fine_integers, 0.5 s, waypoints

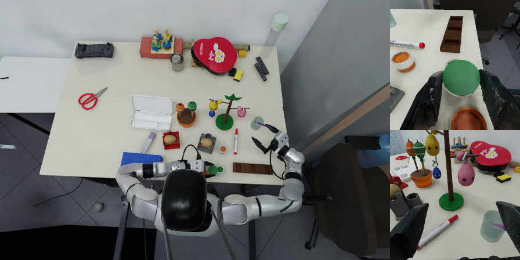R 324 -279 151, 69 71 -17, 72 -70 -1, 82. L 168 -84 55, 6 -95 -31, -100 -6 1, 41. Camera -5 -18 1004, 35 2 -94, 6 -100 0
32364,-27858,15068,-19220,-8024,-16073,8238,16759,-8351,5465,14968,-13911,10687,4132

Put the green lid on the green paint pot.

32374,-27837,15012,-19232,-8054,-16063,8256,17336,-8549,5888,14855,-13923,10889,37
